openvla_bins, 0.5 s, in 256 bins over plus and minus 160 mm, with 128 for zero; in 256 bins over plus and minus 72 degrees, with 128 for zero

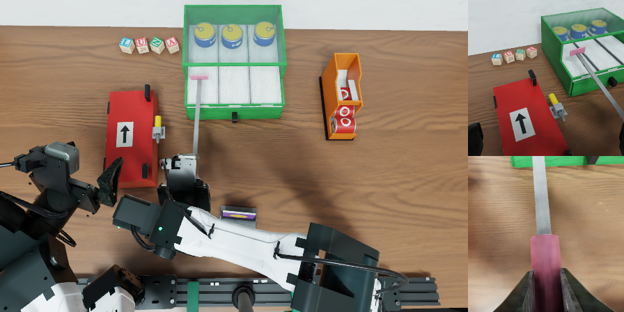R -94 51 686, 7 -45 89, 100 0 -9, 19. L -253 0 548, 28 -73 62, 95 30 -8, 94. Camera 785, 3 -32 -95

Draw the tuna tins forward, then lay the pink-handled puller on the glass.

130 126 124 128 128 128 0 128 128 128 128 128 128 255
